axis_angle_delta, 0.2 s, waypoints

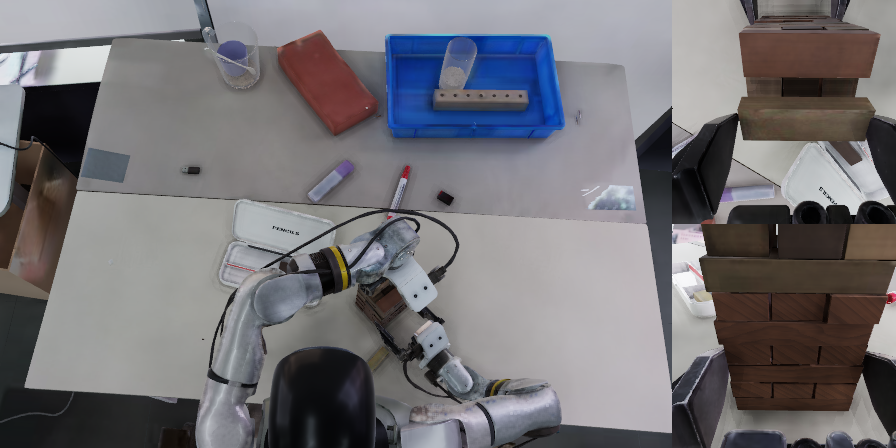R 227 -115 35, 75 64 -15, 65 -76 -2, 70. L 260 -89 157, -1 0 -100, -64 77 1, 69. Camera -16 -16 1086, 37 1 -93, 1 -100 0

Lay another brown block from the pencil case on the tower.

right position: 0.0 0.0 0.0; gripper: 5.7
left position: -0.5 -0.5 -0.9; rotation: 0.53 0.73 -0.43 0.5; gripper: 5.7
